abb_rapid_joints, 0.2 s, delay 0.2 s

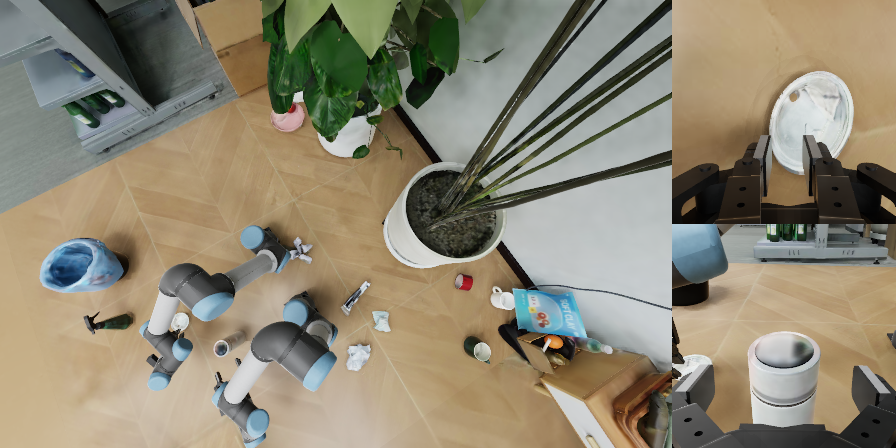R joints -339 -88 120 -72 -156 143, -343 -240 247, -4 97 -25, 100 5 0, 85. L joints 18 -58 94 -115 -120 21, -565 12 65, 1 53 -85, -1 85 53, 21. Camera 222 -190 1437, 12 19 -97, 85 -53 0
T_ROB_R: MoveAbsJ [-338.7,-88.0,120.5,-72.1,-156.5,142.7], vmax, fine, tool0;
T_ROB_R: g_MoveTo 84.8;
T_ROB_L: MoveAbsJ [17.9,-57.5,94.4,-115.4,-120.2,20.6], vmax, fine, tool0;
T_ROB_L: g_MoveTo 20.7;

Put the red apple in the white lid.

T_ROB_R: g_MoveTo 85.0;
T_ROB_L: MoveAbsJ [17.7,-66.5,91.2,-101.8,-119.7,24.6], vmax, fine, tool0;
T_ROB_L: g_MoveTo 75.5;
